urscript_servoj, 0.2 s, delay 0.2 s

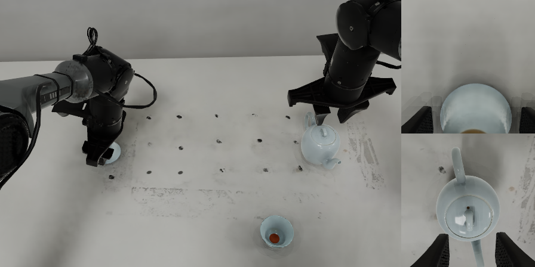R joints 14 113 -88 -7 64 14, 399 -221 136, 8 -8 -99, 6 -100 8, 34. L joints -21 132 -95 17 62 -111, 419 208 25, 1 26 -97, 99 -16 -3, 63. Camera 9 5 636, 58 1 -81, -1 -100 -2
servoj([0.2426, 1.9665, -1.5315, -0.1148, 1.1190, 0.2528]) # right
rq_move(169) # right
servoj([-0.3583, 2.3063, -1.6556, 0.2983, 1.0756, -1.9313]) # left
rq_move(93) # left

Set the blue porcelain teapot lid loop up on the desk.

servoj([0.2428, 1.9665, -1.5307, -0.1148, 1.1190, 0.2529]) # right
rq_move(171) # right
servoj([-0.3598, 2.3069, -1.6577, 0.3096, 1.0733, -1.9346]) # left
rq_move(91) # left
